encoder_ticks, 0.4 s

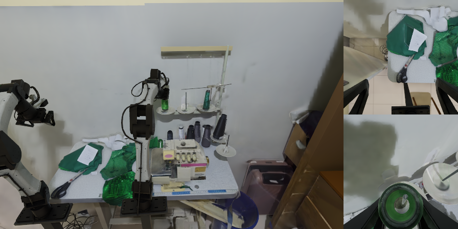R joints -9 110 117 -45 12 9, 520 -342 404, 72 -33 -61, -41 -91 1, 40. L joints 13 78 98 -85 6 12, 273 265 396, 44 -1 -90, -1 -100 1, 98. Camera -509 -311 886, 86 -6 -51, -8 -100 -1
1941,3300,3377,1531,2185,2147,40,2199,2936,3164,1082,2122,2185,98

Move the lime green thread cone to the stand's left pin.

1939,3293,3351,1561,2185,2149,33,2199,2936,3164,1082,2122,2185,98
